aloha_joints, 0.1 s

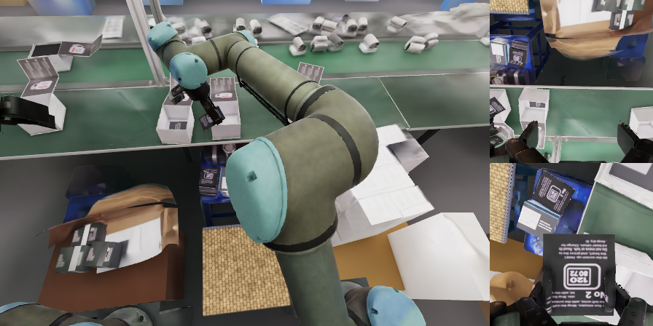R joints 114 -48 59 -92 -109 98, 641 35 140, 0 -36 -93, 95 29 -11, 75. L joints 73 -125 112 -105 -82 -16, 381 369 415, 48 1 -88, -3 100 -1, 87. Camera 74 9 737, 51 -8 -86, -10 -99 4
[1.274, -2.190, 1.954, -1.825, -1.430, -0.273, 1.00, 1.996, -0.839, 1.032, -1.605, -1.904, 1.717, 0.86]

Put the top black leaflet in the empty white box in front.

[1.274, -2.190, 1.954, -1.825, -1.430, -0.273, 1.00, 1.979, -0.721, 0.856, -1.476, -2.054, 1.946, 0.74]
